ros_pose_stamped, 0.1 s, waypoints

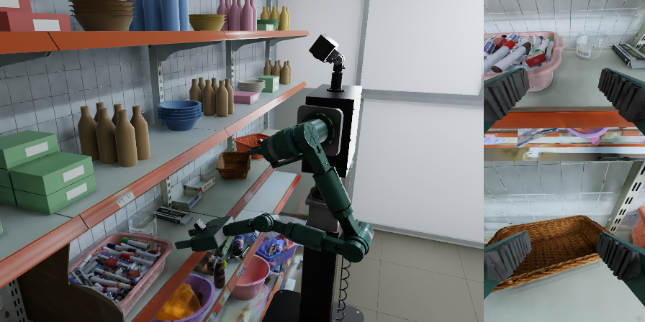R 450 -440 125, 94 4 -33, 3 -100 -2, 80. L 351 473 101, 92 1 -39, 0 -100 -3, 80. Camera -225 1396 779, 35 -87 -34, -93 -37 0
right_pose: {position: {x: 0.4502, y: -0.4402, z: 0.1249}, orientation: {x: -0.816, y: -0.007, z: -0.577, w: 0.019}}
right_gripper: {position: 0.0800}
left_pose: {position: {x: 0.3513, y: 0.4726, z: 0.1013}, orientation: {x: -0.835, y: 0.007, z: -0.550, w: 0.010}}
left_gripper: {position: 0.0800}

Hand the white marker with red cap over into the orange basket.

left_pose: {position: {x: 0.3535, y: 0.4778, z: 0.1033}, orientation: {x: -0.835, y: 0.007, z: -0.550, w: 0.010}}
left_gripper: {position: 0.0735}
